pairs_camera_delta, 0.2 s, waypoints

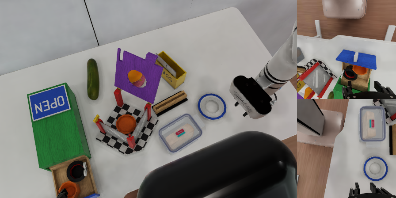R 282 25 684, 0 42 91, -52 -77 36, 33. L -248 259 591, 9 -16 98, -88 45 16, 62. Camera 767, 0 -41 -91

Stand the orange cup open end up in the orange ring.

R: position x=+0 y=+0 z=+0 rotation rx=+0.0 ry=-0.1 rz=+0.0 grip=+1 | L: position x=-13 y=-18 z=+6 rotation rx=-6.2 ry=-0.7 rz=+2.3 grip=+1
